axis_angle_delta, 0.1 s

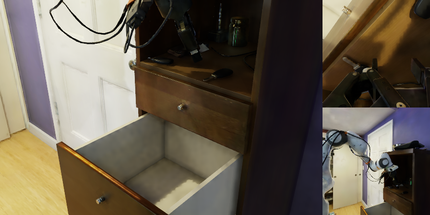R 635 -44 269, 40 -20 -90, 67 73 14, 53. Camera 28 -562 512, 61 65 -45, 73 -69 0

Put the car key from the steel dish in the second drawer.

position: -1.2 -1.9 1.2; rotation: -0.19 0.19 0.96 11.3; gripper: 5.3
